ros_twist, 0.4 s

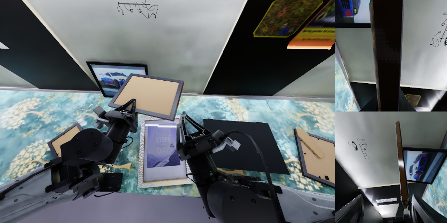R 173 -37 284, 94 35 0, -4 11 -99, 59. L 261 131 248, 98 -21 -7, 8 5 100, 11. Camera 64 1 553, 48 2 -88, 2 -100 -1

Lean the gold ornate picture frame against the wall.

right_twist: {linear: {x: -0.011, y: -0.084, z: 0.009}, angular: {x: -0.06, y: 0.03, z: 0.07}}
right_gripper: {position: 0.060}
left_twist: {linear: {x: 0.040, y: 0.117, z: -0.003}, angular: {x: 0.32, y: 0.09, z: 0.18}}
left_gripper: {position: 0.000}
